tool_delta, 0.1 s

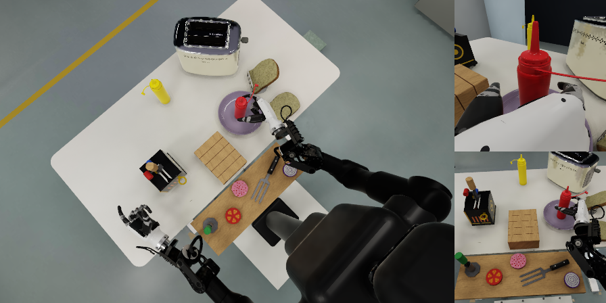R 53 844 325, -96 18 20, 21 0 98, 82, tips -21 94 189, -17 189 199, -34 117 152, -55 123 145, -76 129 139. L -322 779 -52, -24 -68 69, -90 42 10, 97, tips 17 102 166, 17 227 176, 30 145 130, 52 150 125, 74 154 119. Camera 953, 0 98 18, 100 0 0

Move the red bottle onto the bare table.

R501500500500501500458t500510499i497489503
